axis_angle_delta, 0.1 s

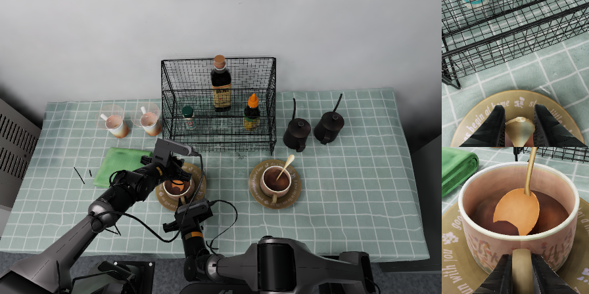R 213 147 53, 86 28 -42, 31 -95 1, 11. L 305 152 152, 56 -25 -79, -41 -91 0, 16. Camera 0 -2 873, 43 3 -90, -2 -100 -5

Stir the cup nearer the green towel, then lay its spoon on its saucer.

right rotation: 0.55 0.72 0.42 0.1; gripper: 0.0
left position: 0.0 0.5 1.0; rotation: -0.22 -0.50 0.84 7.2; gripper: 0.0
